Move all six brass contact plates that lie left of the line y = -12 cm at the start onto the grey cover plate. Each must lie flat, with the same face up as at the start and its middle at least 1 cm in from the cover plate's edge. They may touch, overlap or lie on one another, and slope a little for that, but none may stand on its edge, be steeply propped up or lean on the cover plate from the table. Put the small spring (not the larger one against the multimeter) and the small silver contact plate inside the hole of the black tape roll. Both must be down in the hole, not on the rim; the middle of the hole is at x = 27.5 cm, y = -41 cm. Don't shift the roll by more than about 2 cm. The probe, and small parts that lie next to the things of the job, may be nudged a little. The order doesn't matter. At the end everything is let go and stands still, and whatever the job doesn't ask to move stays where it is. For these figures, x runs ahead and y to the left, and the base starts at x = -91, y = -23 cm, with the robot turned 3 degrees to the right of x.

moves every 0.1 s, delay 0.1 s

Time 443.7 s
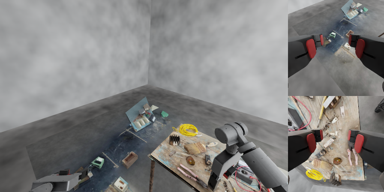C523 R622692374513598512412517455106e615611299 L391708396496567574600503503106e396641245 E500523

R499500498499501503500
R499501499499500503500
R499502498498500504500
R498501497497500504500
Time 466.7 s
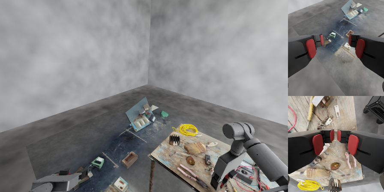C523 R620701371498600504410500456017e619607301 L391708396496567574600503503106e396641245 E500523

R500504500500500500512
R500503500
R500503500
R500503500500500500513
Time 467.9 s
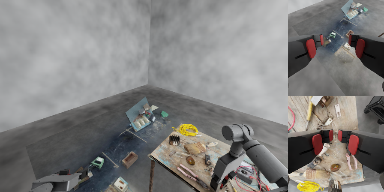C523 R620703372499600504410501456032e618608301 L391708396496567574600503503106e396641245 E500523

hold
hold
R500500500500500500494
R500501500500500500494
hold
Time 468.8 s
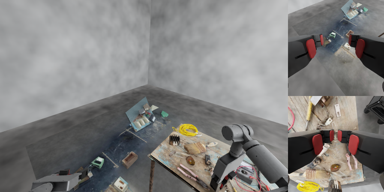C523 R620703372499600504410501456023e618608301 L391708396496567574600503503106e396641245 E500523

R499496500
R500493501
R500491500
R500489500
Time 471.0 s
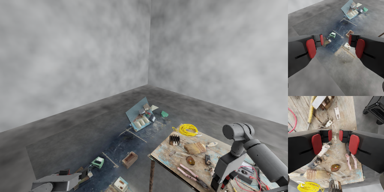C523 R621702370499600503410500456022e619608301 L391708396496567574600503503106e396641245 E500523

R500503500500500500513
R500503500
R500503500
R500504500500500500506
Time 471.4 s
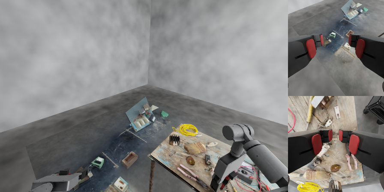C523 R621703370499600503410500456037e619608300 L391708396496567574600503503106e396641245 E500523

R500503500
R500500500 B500500500
R500500500
R501502500500500500508
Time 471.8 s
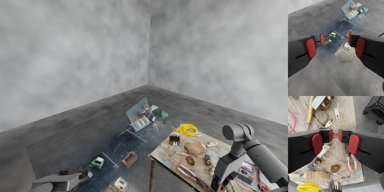C523 R621702370499600503410500456038e619608301 L391708396496567574600503503106e396641245 E500523

R500494500
R500490501
R500494500500500500506
R500498501500500500509
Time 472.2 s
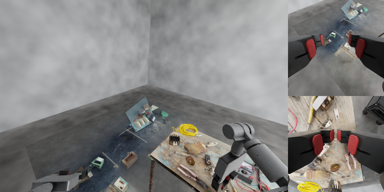C523 R621701370499600503410500456032e619608301 L391708396496567574600503503106e396641245 E500523

hold
hold
R500500500500500500505
R500500500500500500512
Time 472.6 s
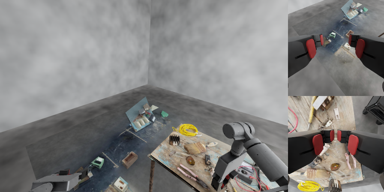C523 R621700370499600503410500456040e619607301 L391708396496567574600503503106e396641245 E500523

hold
hold
R500500500500500500506
R500500500500500500509
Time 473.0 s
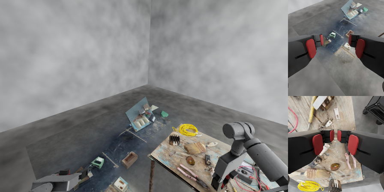C523 R621700370499600503410500456032e619607301 L391708396496567574600503503106e396641245 E500523

hold
hold
R500500500500499500506
R500500500500500500514
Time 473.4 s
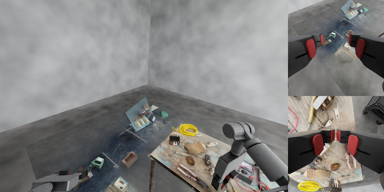C523 R620700370499600503410500456043e619607301 L391708396496567574600503503106e396641245 E500523

hold
hold
hold
R500500500500500500510
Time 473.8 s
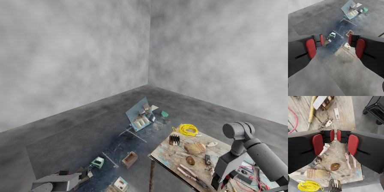C523 R620700370499600503410500456032e619607301 L391708396496567574600503503106e396641245 E500523

hold
hold
R500500500500500500510
R500500500500500500512
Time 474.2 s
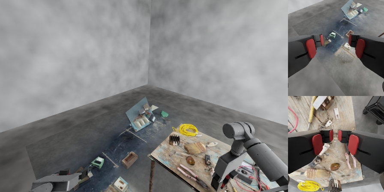C523 R620700370499600503410500456036e619607301 L391708396496567574600503503106e396641245 E500523

hold
hold
R500500500500500500514
R500500499500500500507
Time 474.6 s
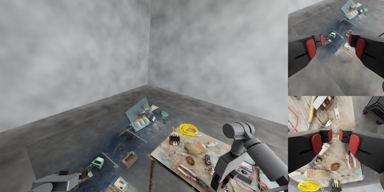C523 R620700370499600503410500456041e619607301 L391708396496567574600503503106e396641245 E500523

hold
R500501500500500500506
R500500500500500500508
hold
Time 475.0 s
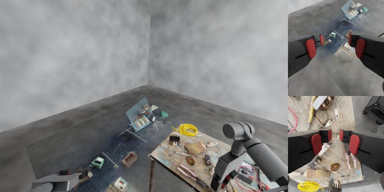C523 R620700370499600503410500456042e619608301 L391708396496567574600503503106e396641245 E500523

hold
R500500500500500500509
R500500500500500500509
hold
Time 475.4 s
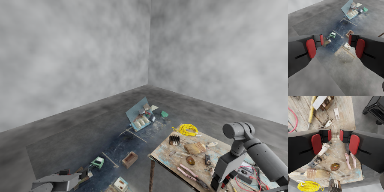C523 R620700370499600503410500456041e619608301 L391708396496567574600503503106e396641245 E500523

hold
R500500500500500500508
R500500500500500500512
hold
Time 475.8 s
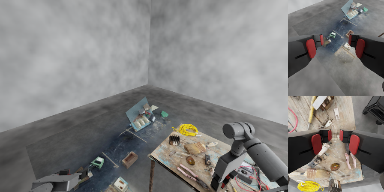C523 R620700370499600503410500456042e619608301 L391708396496567574600503503106e396641245 E500523

hold
R500500500500500500511
R500500500500500500514
hold
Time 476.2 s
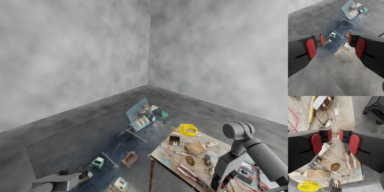C523 R620700370499600503410500456038e619608301 L391708396496567574600503503106e396641245 E500523

hold
R500500500500500500512
R500500500500500500505
hold
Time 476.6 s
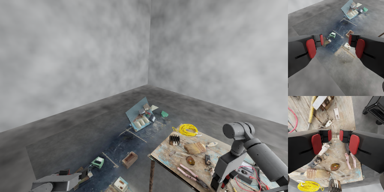C523 R620700370499600503410500456032e619608301 L391708396496567574600503503106e396641245 E500523

R500500500500500500505
R500500500500500500510
hold
hold
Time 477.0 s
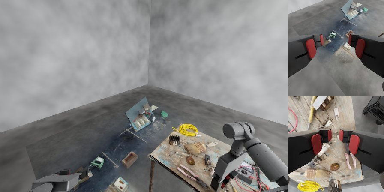C523 R620700370499600503410500456035e619608301 L391708396496567574600503503106e396641245 E500523

R500500500500500500505
R500500500500500500511
R500501501500499500496
R500503501500499500492
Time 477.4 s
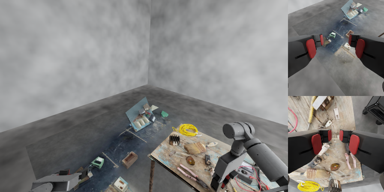C523 R620700370499600503410500456035e619608301 L391708396496567574600503503106e396641245 E500523

R500502501500500500507
R500502501500500500509
R500502500
R500502500
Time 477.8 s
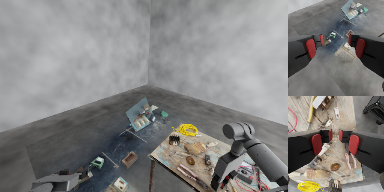C523 R620701370498600503410500456021e619608301 L391708396496567574600503503106e396641245 E500523

R500502500500500500510
R500501500500500500512
hold
hold
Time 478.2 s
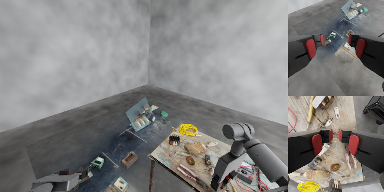C523 R620701370498600503410500456014e619608301 L391708396496567574600503503106e396641245 E500523

R500501500500499500514
hold
hold
R500500500500500500506
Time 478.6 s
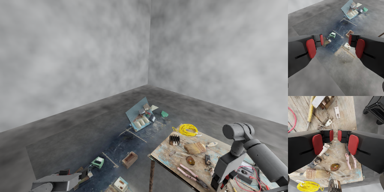C523 R620701371498600503410500456022e619608301 L391708396496567574600503503106e396641245 E500523

R500500500500500500517
hold
hold
R500500500500500500509
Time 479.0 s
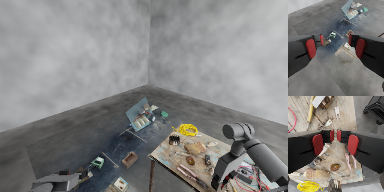C523 R620701371498600503410500456023e619608301 L391708396496567574600503503106e396641245 E500523

R500500500500500500513
hold
hold
R500500500500500500515
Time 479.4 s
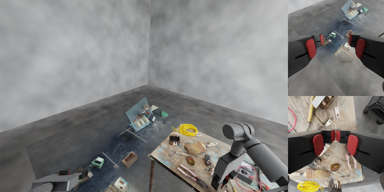C523 R620701371498600503410500456025e619608301 L391708396496567574600503503106e396641245 E500523

hold
hold
R500500500500500500509
R500500500500500500514
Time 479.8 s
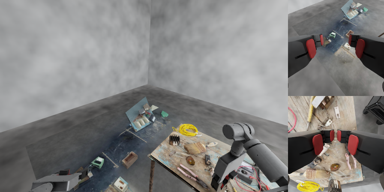C523 R620701371498600503410500456038e619608301 L391708396496567574600503503106e396641245 E500523

hold
hold
R500500500500500500515
hold
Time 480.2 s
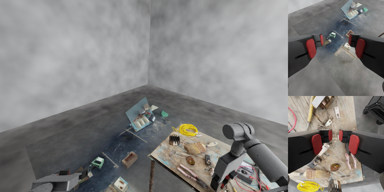C523 R620702371498600503410500456037e619608301 L391708396496567574600503503106e396641245 E500523

hold
R500500500500500500508
R500500500500500500512
hold
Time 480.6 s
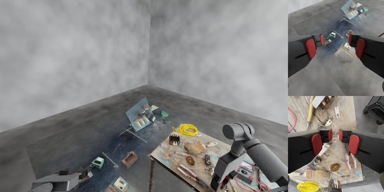C523 R620702371498600503410500456037e619608301 L391708396496567574600503503106e396641245 E500523

hold
R500500500500500500509
R500500500500500500513
hold
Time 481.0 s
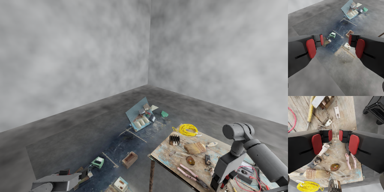C523 R620702371498600503410500456037e619608301 L391708396496567574600503503106e396641245 E500523

hold
R500500500500500500510
R500500500500500500512
hold
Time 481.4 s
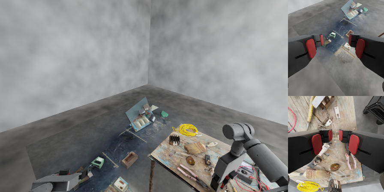C523 R620702371498600503410500456035e619608301 L391708396496567574600503503106e396641245 E500523

hold
R500500500500500500513
R500500500500500500510
hold
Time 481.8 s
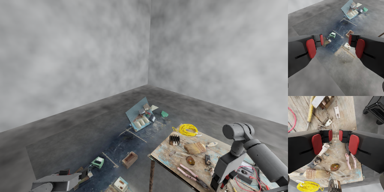C523 R620702371498600503410500456029e619608301 L391708396496567574600503503106e396641245 E500523

R500500500500500500507
R500500500500500500508
hold
hold
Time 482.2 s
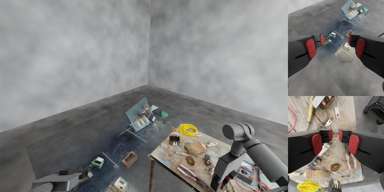C523 R620702371498600503410500456032e619608301 L391708396496567574600503503106e396641245 E500523

R500500500500500500506
R500500500500500500515
hold
hold
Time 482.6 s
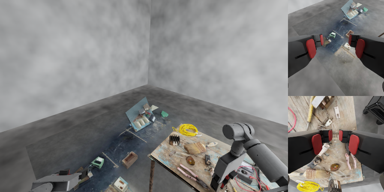C523 R620702371498600503410500456032e619608301 L391708396496567574600503503106e396641245 E500523

R500500500500500500506
R500500500500500500515
hold
hold
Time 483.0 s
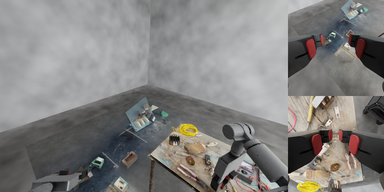C523 R620702371498600503410500456023e619608301 L391708396496567574600503503106e396641245 E500523

R500500500500500500509
R500500500500500500512
hold
hold
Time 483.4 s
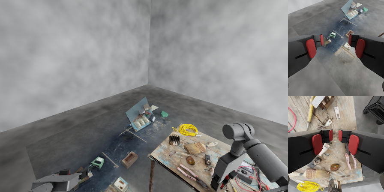C523 R620702371498600503410500456014e619608301 L391708396496567574600503503106e396641245 E500523

R500499500500500500513
hold
hold
R500500500500500500506
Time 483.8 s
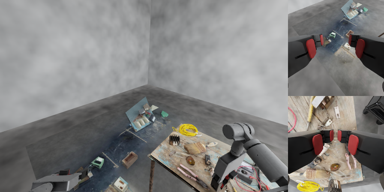C523 R620701371498600503410500456021e619608301 L391708396496567574600503503106e396641245 E500523

R500500500500500500513
hold
hold
R500500500500500500512
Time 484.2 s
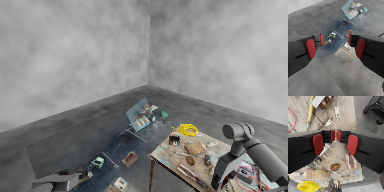C523 R620701371498600503410500456029e619608301 L391708396496567574600503503106e396641245 E500523

R500500500500500500509
hold
hold
R500500500500500500514
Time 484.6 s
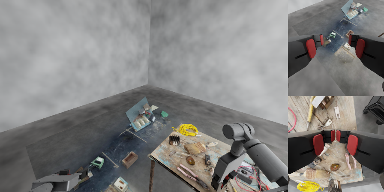C523 R620701371498600503410500456034e619608301 L391708396496567574600503503106e396641245 E500523

R500500500500500500509
hold
R500500500500500500506
R500500500500500500508
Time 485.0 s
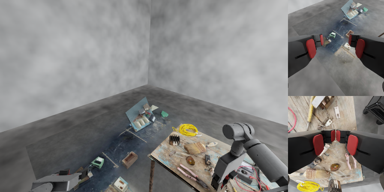C523 R620701371498600503410500456026e619608301 L391708396496567574600503503106e396641245 E500523

hold
hold
R500500500500500500510
R500500500500500500512
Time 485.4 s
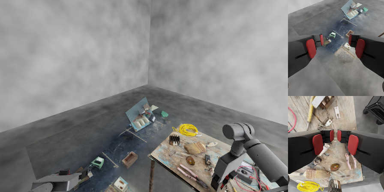C523 R620701371498600503410500456038e619608301 L391708396496567574600503503106e396641245 E500523

hold
hold
R500500500500500500512
R500500500500500500511
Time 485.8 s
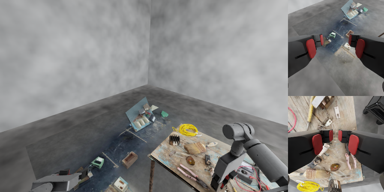C523 R620701371498600503410500456038e619608301 L391708396496567574600503503106e396641245 E500523

hold
R500500500500500500507
R500500500500500500513
hold
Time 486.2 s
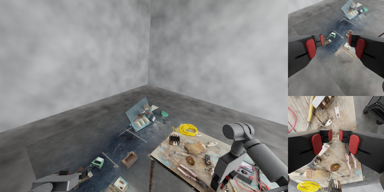C523 R620701371498600503410500456037e619608301 L391708396496567574600503503106e396641245 E500523

hold
R500500500500500500510
R500500500500500500514
hold
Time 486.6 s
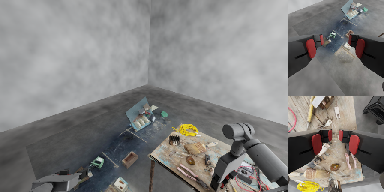C523 R620701371498600503410500456032e619608301 L391708396496567574600503503106e396641245 E500523

hold
R500500500500500500514
hold
hold
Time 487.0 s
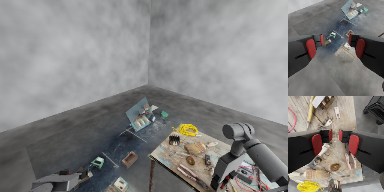C523 R620702371498600503410500456031e619608301 L391708396496567574600503503106e396641245 E500523

R500500500500500500508
R500500500500500500514
R500501500
R500503500501501500500
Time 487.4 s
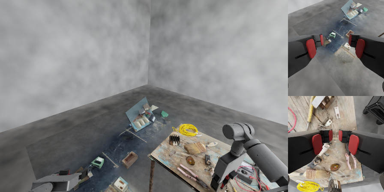C523 R620702371498600503410500456026e619608301 L391708396496567574600503503106e396641245 E500523

R500503500501501500514
R501503499500500500510
hold
R500502500
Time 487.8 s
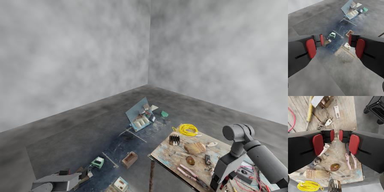C523 R620702371499600504410501456031e619609300 L391708396496567574600503503106e396641245 E500523

hold
hold
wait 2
R500496499
R500491499
